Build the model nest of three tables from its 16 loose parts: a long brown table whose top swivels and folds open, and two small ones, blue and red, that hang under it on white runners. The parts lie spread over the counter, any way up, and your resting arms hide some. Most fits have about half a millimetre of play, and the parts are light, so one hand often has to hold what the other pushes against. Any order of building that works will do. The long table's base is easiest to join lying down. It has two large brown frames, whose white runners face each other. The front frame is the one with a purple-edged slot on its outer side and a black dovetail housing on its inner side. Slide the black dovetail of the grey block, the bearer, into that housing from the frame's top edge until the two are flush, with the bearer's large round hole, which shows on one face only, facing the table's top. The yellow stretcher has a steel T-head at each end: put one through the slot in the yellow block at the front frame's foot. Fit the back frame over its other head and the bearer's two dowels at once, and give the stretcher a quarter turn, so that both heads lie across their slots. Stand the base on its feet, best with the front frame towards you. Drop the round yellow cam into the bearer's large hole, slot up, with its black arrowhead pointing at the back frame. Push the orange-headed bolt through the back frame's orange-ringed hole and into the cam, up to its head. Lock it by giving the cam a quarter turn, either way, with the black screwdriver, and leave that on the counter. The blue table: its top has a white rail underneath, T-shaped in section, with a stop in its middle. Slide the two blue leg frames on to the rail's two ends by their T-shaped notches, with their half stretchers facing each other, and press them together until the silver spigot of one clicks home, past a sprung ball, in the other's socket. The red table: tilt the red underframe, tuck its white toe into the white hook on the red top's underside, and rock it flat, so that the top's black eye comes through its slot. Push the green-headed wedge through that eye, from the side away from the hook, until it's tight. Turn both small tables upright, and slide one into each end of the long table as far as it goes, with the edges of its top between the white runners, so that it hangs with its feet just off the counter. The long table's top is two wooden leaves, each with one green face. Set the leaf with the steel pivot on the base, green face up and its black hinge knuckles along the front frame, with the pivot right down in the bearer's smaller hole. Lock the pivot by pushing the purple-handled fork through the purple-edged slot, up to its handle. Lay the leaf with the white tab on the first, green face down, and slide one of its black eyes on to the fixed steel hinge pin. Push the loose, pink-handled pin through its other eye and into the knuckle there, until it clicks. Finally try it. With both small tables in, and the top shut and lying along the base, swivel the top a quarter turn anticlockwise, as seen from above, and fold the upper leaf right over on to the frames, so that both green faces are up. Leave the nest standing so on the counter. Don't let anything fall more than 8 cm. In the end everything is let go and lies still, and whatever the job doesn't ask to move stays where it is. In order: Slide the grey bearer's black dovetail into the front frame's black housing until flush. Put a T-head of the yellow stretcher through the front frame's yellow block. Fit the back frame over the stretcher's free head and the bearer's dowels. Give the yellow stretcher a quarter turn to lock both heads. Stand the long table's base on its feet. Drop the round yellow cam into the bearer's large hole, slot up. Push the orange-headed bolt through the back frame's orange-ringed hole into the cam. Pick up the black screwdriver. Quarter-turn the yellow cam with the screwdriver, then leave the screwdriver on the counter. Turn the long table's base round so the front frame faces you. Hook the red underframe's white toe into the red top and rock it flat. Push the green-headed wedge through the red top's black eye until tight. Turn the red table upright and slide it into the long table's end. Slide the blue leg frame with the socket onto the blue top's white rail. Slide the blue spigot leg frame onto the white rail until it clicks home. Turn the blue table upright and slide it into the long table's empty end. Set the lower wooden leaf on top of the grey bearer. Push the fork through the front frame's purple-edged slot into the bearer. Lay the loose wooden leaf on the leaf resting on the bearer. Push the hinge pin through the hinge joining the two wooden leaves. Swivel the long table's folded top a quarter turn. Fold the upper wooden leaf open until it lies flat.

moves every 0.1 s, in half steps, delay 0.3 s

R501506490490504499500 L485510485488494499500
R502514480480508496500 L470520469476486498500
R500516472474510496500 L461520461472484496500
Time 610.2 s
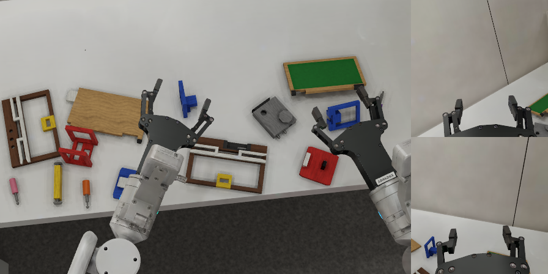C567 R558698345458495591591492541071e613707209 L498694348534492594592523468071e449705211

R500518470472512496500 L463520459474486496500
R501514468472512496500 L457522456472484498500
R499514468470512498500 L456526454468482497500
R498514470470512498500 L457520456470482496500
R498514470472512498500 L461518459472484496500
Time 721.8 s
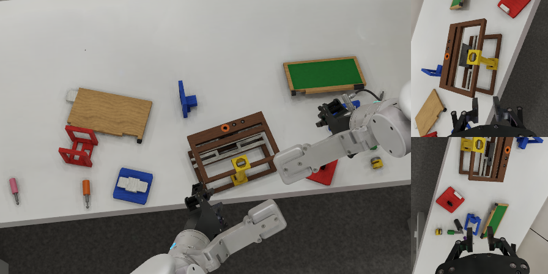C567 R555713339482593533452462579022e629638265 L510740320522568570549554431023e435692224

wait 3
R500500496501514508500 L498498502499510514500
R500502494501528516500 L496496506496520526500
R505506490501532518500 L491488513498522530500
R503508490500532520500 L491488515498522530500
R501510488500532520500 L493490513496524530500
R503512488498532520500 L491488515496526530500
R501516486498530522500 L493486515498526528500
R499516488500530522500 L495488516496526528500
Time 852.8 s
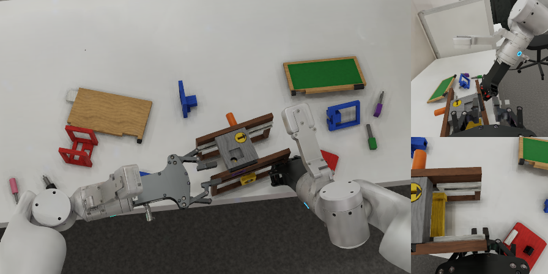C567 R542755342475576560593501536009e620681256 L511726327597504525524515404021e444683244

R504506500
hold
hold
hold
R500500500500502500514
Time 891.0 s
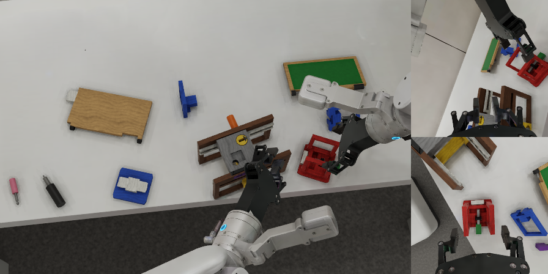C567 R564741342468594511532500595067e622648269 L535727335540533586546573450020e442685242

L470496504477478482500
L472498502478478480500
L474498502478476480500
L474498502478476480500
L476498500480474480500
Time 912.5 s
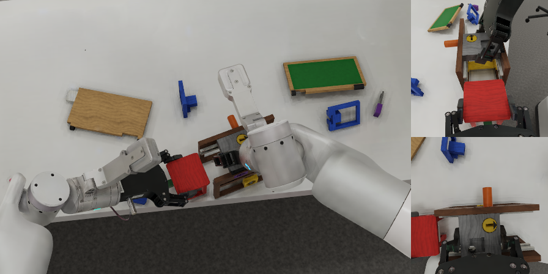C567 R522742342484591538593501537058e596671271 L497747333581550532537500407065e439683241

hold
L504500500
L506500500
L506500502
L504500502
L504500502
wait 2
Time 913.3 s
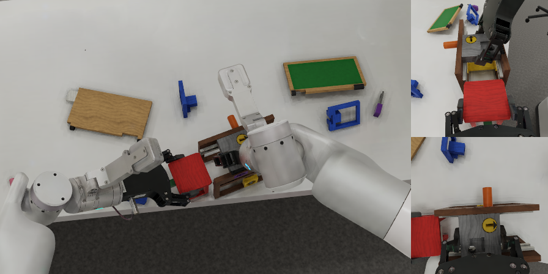C567 R522742342484591538593501537058e596671271 L498747333581550532536500407065e440684241

L502500500
L502502502
hold
L502500502
L502498500
L504498498
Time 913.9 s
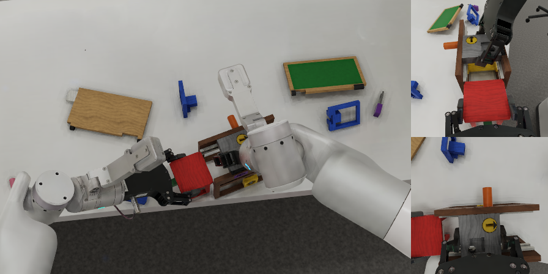C567 R522742342484591538593501537058e596671271 L499747334580550532537500407065e440684241

L508500501
L512500503
L512500505
L512498505
L514498505
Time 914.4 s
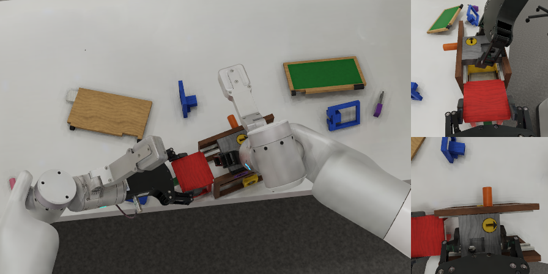C567 R522742342484591538593501537058e596671271 L500747334580550532536500407065e440684242

L512498505
L508498503
L504498502
hold
hold
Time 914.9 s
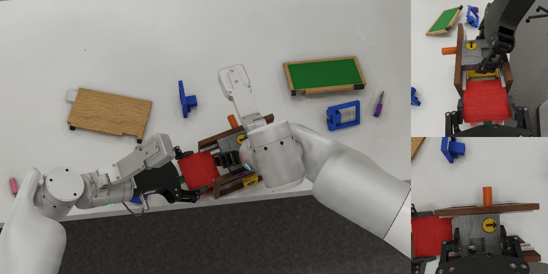C567 R522742342484591538593501537058e596671271 L502747335580550531536500407065e442684243

hold
hold
L500498500498500500514
L500498500498500500507
L500498500500500500506
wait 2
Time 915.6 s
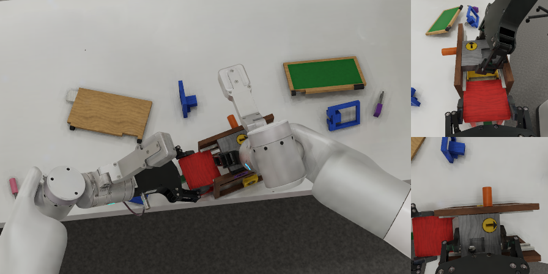C567 R522742342484591538593501537058e596671271 L503747335580551531536500407067e442684243

L498504498
L498504500
L490498497
L484492495
L467480487
L455470482
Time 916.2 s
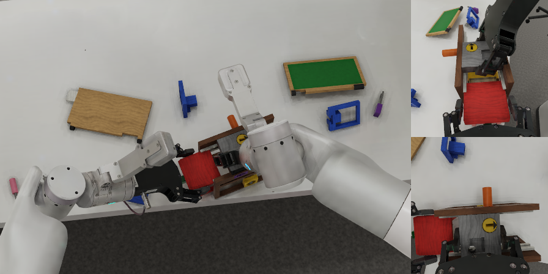C567 R522742342484591538593501537058e596671271 L503747335580551531536500407070e441683243

L459472487497500508460
L473478490495500514460
L488496497499500510464
L494518500502500504483
L500526498500500502493
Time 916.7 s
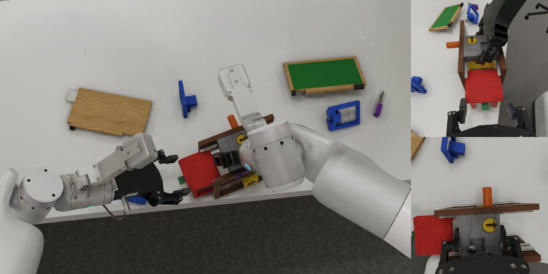C567 R522742342484591538593501537058e596671271 L495742332578554530537499407049e435681239

L502524498
L502518498
L502518498
L502518498
L502516498
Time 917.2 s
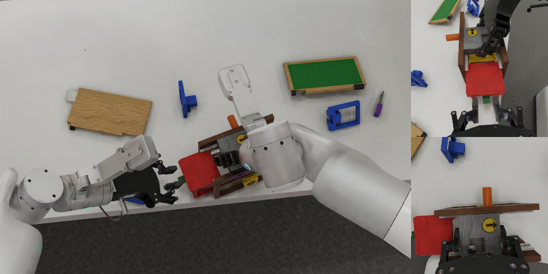C567 R522742342484591538593501537058e596671271 L493745332576557531537501407023e434681239

L502514498
L502510498
L504504496
L504502496
hold
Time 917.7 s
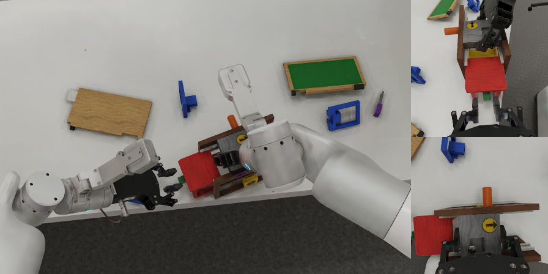C567 R522742342484591538593501537058e596671271 L493749332576557531537501407023e436682239

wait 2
L506502500
L512504503
L510502503
L508498503
L508496505
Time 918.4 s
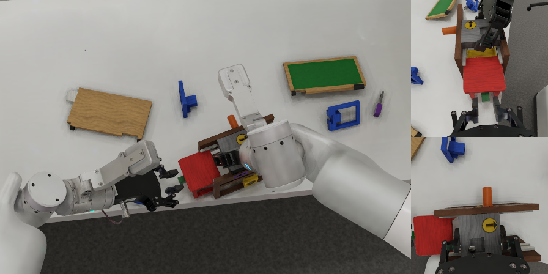C567 R522742342484591538593501537058e596671271 L494749332576557530537501407023e436682240

L512494505
L514492505
L511492507
L511492507
L513494507
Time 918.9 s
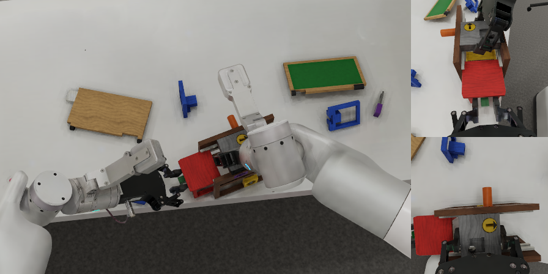C567 R522742342484591538593501537058e596671271 L495750332576557530537500407023e437682240

L515496507
L515496507
L513496507
L513496509
L513496507
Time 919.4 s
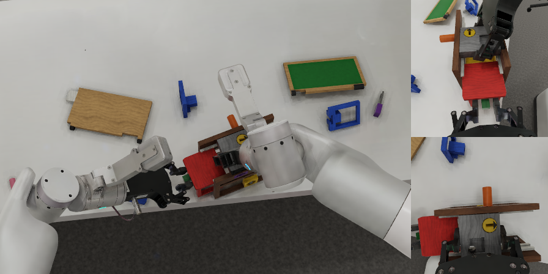C567 R522742342484591538593501537058e596671271 L498749333576557530537500407023e438682241

L513496507
L513496507
L511496507
L507496507
L507496507
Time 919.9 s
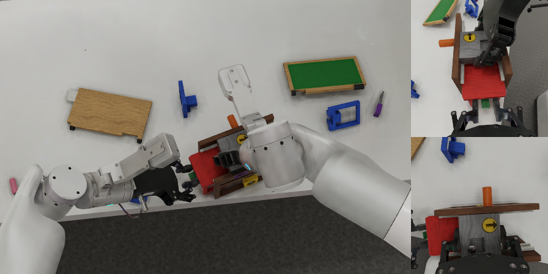C567 R522742342484591538593501537058e596671271 L501749334576557530537500407023e440683242

L508496505
L504496502
L502496502
L502498502
L502498502
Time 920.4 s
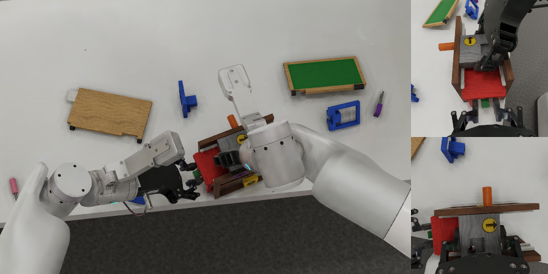C567 R522742342484591538593501537058e596671271 L503749335576557530537500407023e441683243

L502496502
L502496502
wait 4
L496498500
L490498497
L484498495
L482500495
L483504493500500500484
L483506491498500500484
L481508490498500500491
L481506492
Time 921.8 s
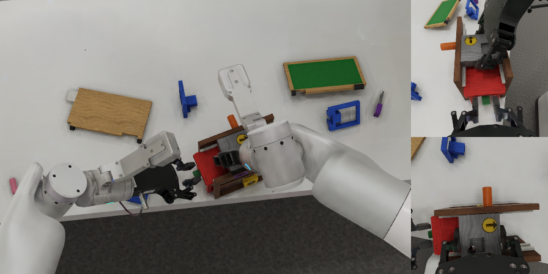C567 R522742342484591538593501537058e596671271 L501748335577557531536501407019e439682242

L486512495
L492518495
L498522496
L500522496
L504520496
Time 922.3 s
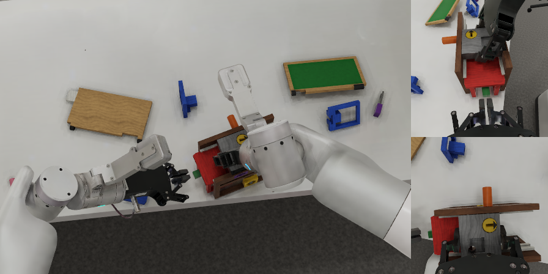C567 R522742342484591538593501537058e596671271 L498749334577556531536501407004e438682241

L504518496
L506512497
L506508498
L506506498
L504504500
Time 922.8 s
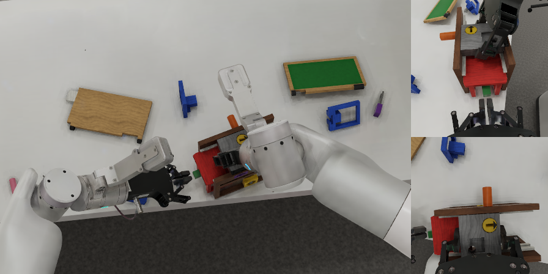C567 R522742342484591538593501537058e596671271 L499752334577556531537501407004e441683243

L504504500
L504502500
L504502498
L506500498
L506500498
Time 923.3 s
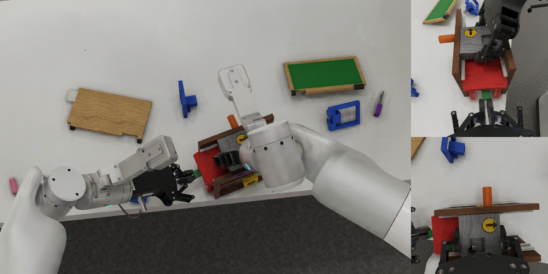C567 R522742342484591538593501537058e596671271 L500752335577556531536501407004e442683243

L508498501
L508498501
L506498498
L506498498
L506498498
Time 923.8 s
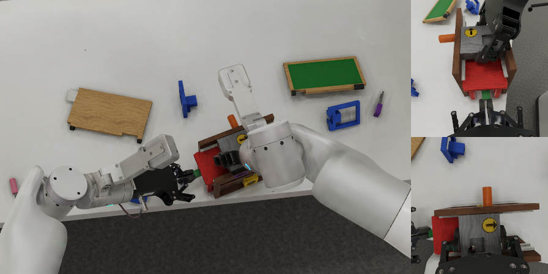C567 R522742342484591538593501537058e596671271 L500752335576557531537500407003e442683243

L506500498
L506500498
L506498498
L506498498
L504500498
R500500498 L500500500
R500500498500500500514 L500500500500500500516
R500500500500500500512 L502500500500500500516
R500500500500500500510 L502500498500500500511
R500496504 L500502498
R500496504 L498504496
R500496502 L498504496
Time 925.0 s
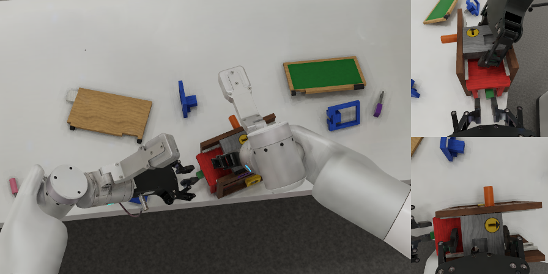C567 R522743341484591538593501537068e596671271 L501751335576557531537501407017e442683243

R500496502 L498504498
R500490498 L490500495
R502482494 L485494493
R505462486 L467480487
R510446481 L455468482
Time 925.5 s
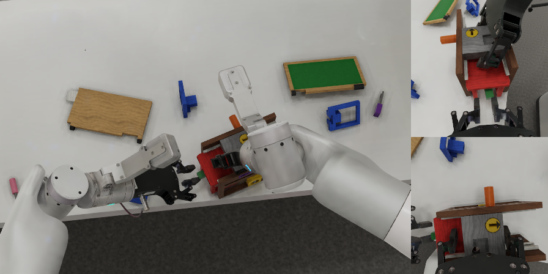C567 R522743341485591538593500537069e597671271 L501751335576557531537501407018e441683243

R537460489510504503500 L461482491503502512540
R564480499518508505500 L478500498506504525540
R568500500516510503500 L492502501506504523540
R566500497516510503500 L488502501504506520522
R570496498518510505500 L484504501504506524510
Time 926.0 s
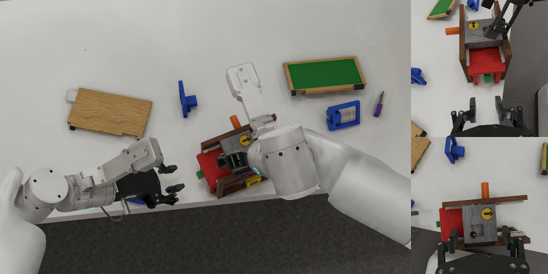C567 R526733338484589543594501535069e604670269 L493748332573561531536504407040e434680239

R566500497516508505500 L488502503504506522500
R566500497516508505500 L488502501504508522500
R571498496518510505500 L486504501504508524500
R567500495516508503500 L488502503502506522500
R537504493506504500500 L486504503502510526500
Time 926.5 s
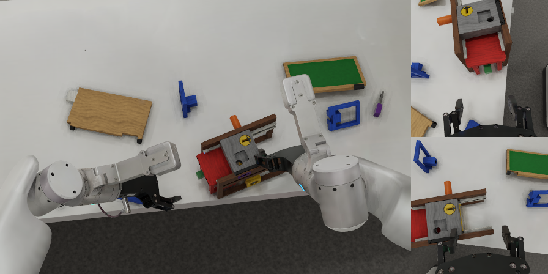C567 R542732339483580557596500528069e621672262 L490749332561574530529514405070e432676240

R512506495 L484504503502514530500
L488504503499516532500
L488504503497516532500
L488504503496518530500
L484504503494518530500
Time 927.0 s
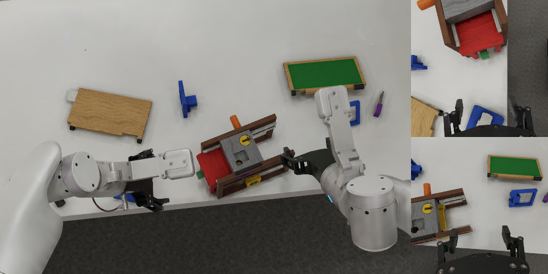C567 R551731339484575565597500523069e629671256 L485751333543586526516521404070e433672244

L484504505492518529500
L484504505490518529500
L492502505495512518500
L494500503495510514500
L486504501490514519500
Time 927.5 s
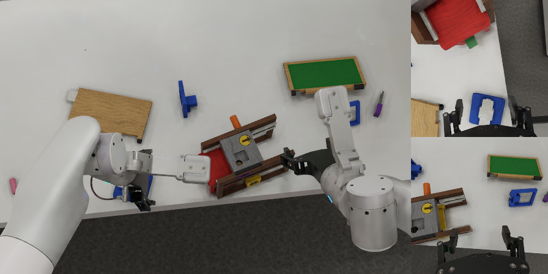C567 R551731339485575565597500523069e629671256 L481753332521597515496516401070e439667252

L492502503493514517500
L492502503491512515500
L486504501488514519500
L490502505491514517500
L496500504495508508500
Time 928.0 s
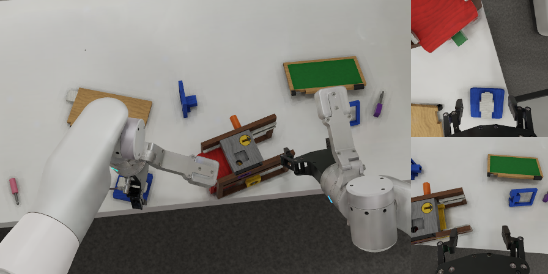C567 R551731338485575564597500523069e629671256 L478754333508600506483508402070e447664259

hold
Le504490504
Le504490504
L496496504
hold
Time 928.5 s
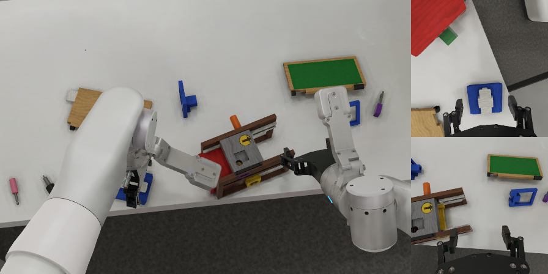C567 R551731338485575564597500523069e629671256 L477755333500600500475500403070e455663262

hold
hold
hold
hold
hold
